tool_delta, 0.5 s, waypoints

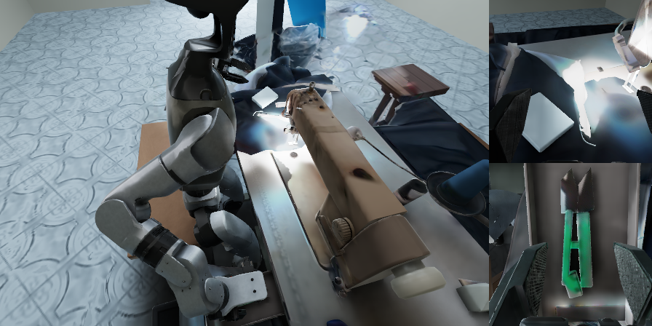R -9 587 83, 39 92 9, 21 1 -98, 49. L 9 407 715, 96 23 -15, -14 -4 -99, 82. Camera 587, 0 78 63, 100 0 0

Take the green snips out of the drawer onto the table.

R498499520499500502499 L500500500
